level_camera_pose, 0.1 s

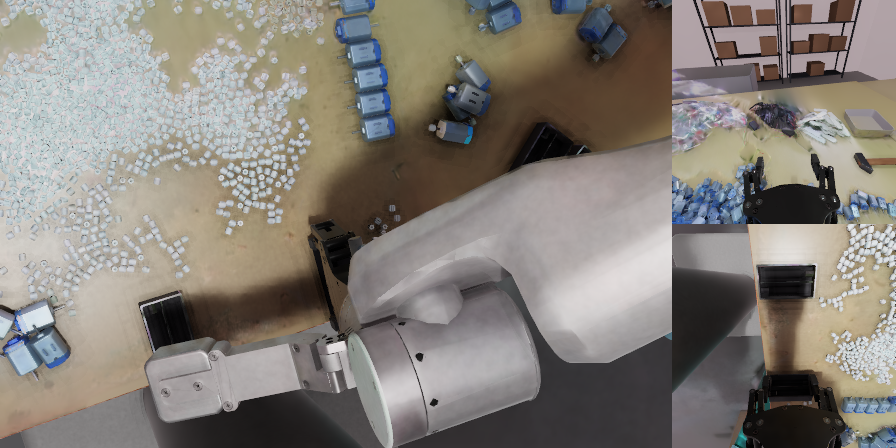R 208 663 -102, 8 100 2, -26 0 97, 58. L -196 440 175, -15 26 95, 99 1 15, 70. Camera 694, 30 95 -8, 95 -30 0
R552666225508600502474500597058 L451610294485526595599501515070

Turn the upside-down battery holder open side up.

R553665225493600497474501597048
